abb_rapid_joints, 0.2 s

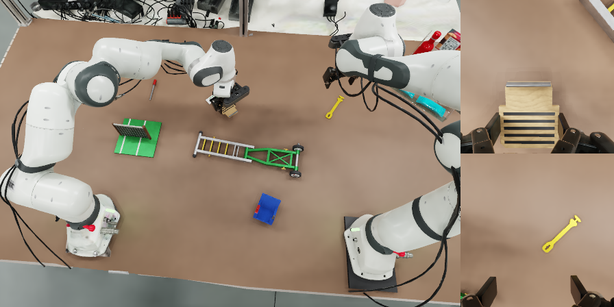R joints 27 3 -10 -123 0 127 0, 526 -370 232, 0 -1 -100, 26 -96 1, 88. L joints -10 54 -39 -87 32 127 81, 514 57 30, -9 -5 -99, -66 75 2, 70. Camera -186 -4 1162, 39 2 -92, 8 -100 1
T_ROB_R: MoveAbsJ [27.0,3.1,-10.0,-122.9,0.2,126.6,0.1], vmax, fine, tool0;
T_ROB_R: g_MoveTo 87.8;
T_ROB_L: MoveAbsJ [-10.4,53.8,-38.6,-87.4,32.1,127.1,80.8], vmax, fine, tool0;
T_ROB_L: g_MoveTo 69.6;

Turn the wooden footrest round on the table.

T_ROB_R: g_MoveTo 88.4;
T_ROB_L: MoveAbsJ [-10.7,56.2,-38.1,-86.5,33.5,129.2,81.8], vmax, fine, tool0;
T_ROB_L: g_MoveTo 29.0;
